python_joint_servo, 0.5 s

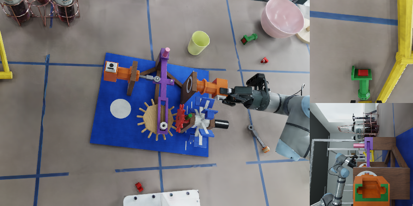R joints 33 -80 88 -143 257 -67, 446 -220 110, 18 98 0, 0 0 -100, 43. L joints -68 -111 -74 -66 -143 -5, 507 626 98, -50 -5 -86, 9 -100 0, 34. Camera 152 199 850, 32 -22 -92, -8 -98 20
right.servo_j([0.577, -1.403, 1.529, -2.493, 4.489, -1.177])
right.gripper.move(0.043)
left.servo_j([-1.185, -1.941, -1.290, -1.147, -2.492, -0.087])
left.gripper.move(0.034)

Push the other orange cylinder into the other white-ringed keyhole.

right.servo_j([0.574, -1.389, 1.528, -2.506, 4.490, -1.178])
right.gripper.move(0.003)
left.servo_j([-1.184, -1.941, -1.287, -1.148, -2.492, -0.091])
